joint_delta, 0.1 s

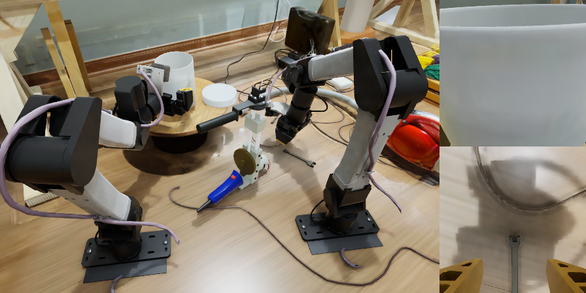R joints 6 92 60 -52 -4 -36, 291 -215 61, 9 9 -99, 68 -73 -1, 47. L joints -11 71 25 46 20 0, 360 132 225, 85 -52 -1, -52 -85 0, 92. Camera -339 86 615, 74 -10 -67, -13 -99 0

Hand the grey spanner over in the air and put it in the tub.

R500500500500500500501 L505517483510495503495
